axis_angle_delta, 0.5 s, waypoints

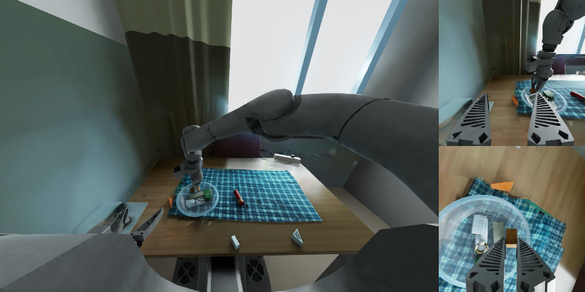R 290 146 44, 23 7 -97, 91 34 24, 29. L 58 291 165, 97 0 -24, 0 -100 0, 118. Base. Camera -243 25 586, 89 -3 -45, -3 -100 1

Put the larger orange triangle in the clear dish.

right position: -0.1 -0.1 -0.7; rotation: 0.05 0.73 -0.68 0.5; gripper: 2.4
left position: 0.0 0.0 0.0
base: 0.0 0.0 0.0
